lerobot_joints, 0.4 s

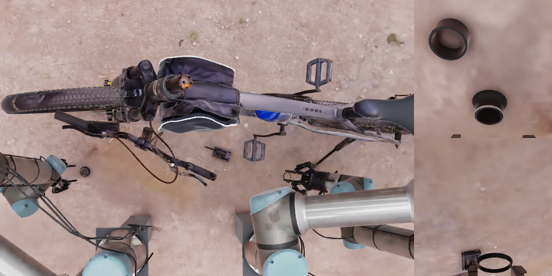R joints 9 -26 129 -147 -77 -157, 217 -378 173, 11 72 -68, -95 27 13, 32. L joints 136 -16 111 -161 -116 137, 236 497 86, 6 -58 -81, 100 9 0, 56. Camera 299 21 1610, 5 -5 -100, -1 -100 5
{"right_j1.pos": 8.7, "right_j2.pos": -26.4, "right_j3.pos": 129.0, "right_j4.pos": -147.3, "right_j5.pos": -77.4, "right_j6.pos": -157.3, "right_grip.pos": 37, "left_j1.pos": 136.1, "left_j2.pos": -15.6, "left_j3.pos": 111.5, "left_j4.pos": -160.7, "left_j5.pos": -116.4, "left_j6.pos": 137.0, "left_grip.pos": 64}

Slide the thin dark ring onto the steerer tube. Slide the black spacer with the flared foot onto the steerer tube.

{"right_j1.pos": 8.7, "right_j2.pos": -26.4, "right_j3.pos": 129.0, "right_j4.pos": -147.3, "right_j5.pos": -77.4, "right_j6.pos": -157.3, "right_grip.pos": 0, "left_j1.pos": 135.7, "left_j2.pos": -6.9, "left_j3.pos": 103.7, "left_j4.pos": -155.0, "left_j5.pos": -120.8, "left_j6.pos": 145.9, "left_grip.pos": 64}
